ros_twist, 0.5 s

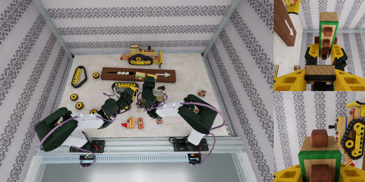R 355 -75 198, 98 -22 2, 2 2 -100, 31. L 274 22 186, 75 -66 -1, 0 -1 100, 31. Camera -102 2 848, 49 1 -87, -1 -100 -1

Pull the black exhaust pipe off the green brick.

right_twist: {linear: {x: 0.000, y: 0.000, z: -0.001}, angular: {x: 0.00, y: 0.01, z: 0.01}}
right_gripper: {position: 0.000}
left_twist: {linear: {x: -0.002, y: -0.002, z: 0.000}, angular: {x: 0.01, y: 0.00, z: -0.03}}
left_gripper: {position: 0.000}
